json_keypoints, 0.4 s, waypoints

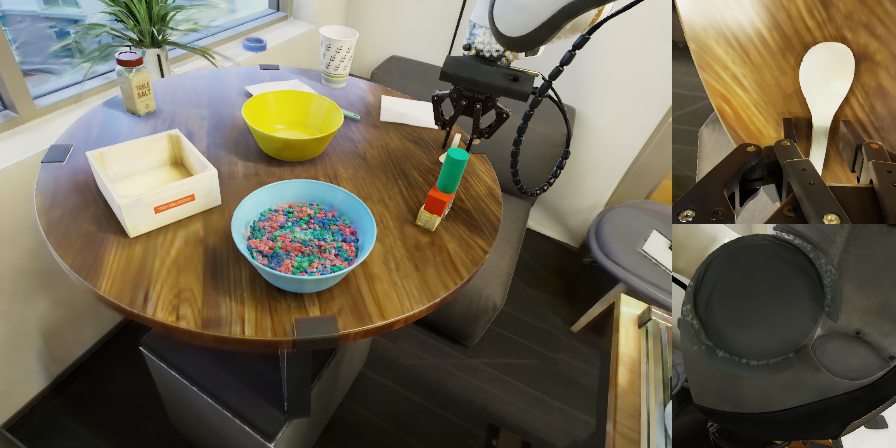R 533 -191 19, 0 0 -100, 99 17 0, 38. Camera 412 518 396, 33 -67 -67, -85 -52 10
{"arm": {"points": [533.5, -191.2, 139.4, 504.6, -196.2, 19.5, 561.7, -186.5, 19.3]}}

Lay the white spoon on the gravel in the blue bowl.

{"arm": {"points": [539.2, -193.9, 134.0, 516.0, -198.1, 14.1, 561.9, -189.8, 14.0]}}
